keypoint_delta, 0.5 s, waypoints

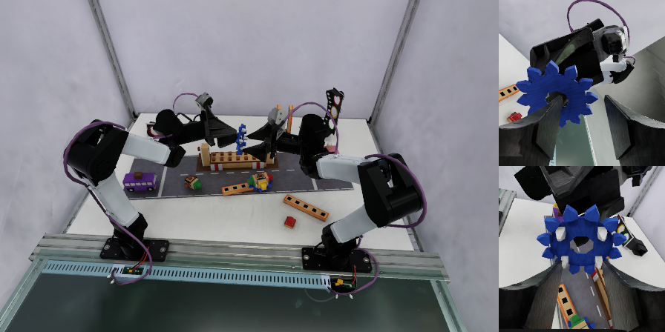R -9 565 699, -97 -8 21, 22 -26 94, 48. L -48 525 694, 97 -25 3, -20 -84 -50, 51. Camera 819, -1 69 73, 100 1 0

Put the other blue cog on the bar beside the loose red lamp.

R500498504511493548492518464 L409489567511543600441534622
